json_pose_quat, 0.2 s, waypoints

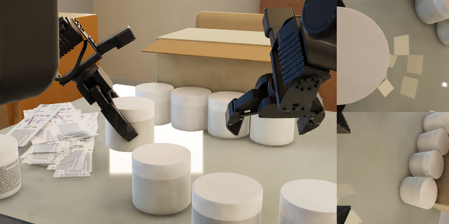R 433 -197 112, 63 34 -70, 48 -88 0, 106. L 446 87 60, 33 -49 -81, -83 -56 0, 99. Camera -359 -398 397, 85 43 -30, 45 -89 0
{"right": {"position": [0.433, -0.197, 0.112], "rotation": [0.095, -0.894, -0.227, -0.374], "gripper": 0.106}, "left": {"position": [0.446, 0.087, 0.060], "rotation": [0.146, 0.839, -0.448, 0.273], "gripper": 0.099}}

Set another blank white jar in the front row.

{"right": {"position": [0.386, -0.234, 0.107], "rotation": [0.092, -0.898, -0.231, -0.364]}, "left": {"position": [0.485, 0.086, 0.065], "rotation": [0.143, 0.838, -0.446, 0.281], "gripper": 0.059}}
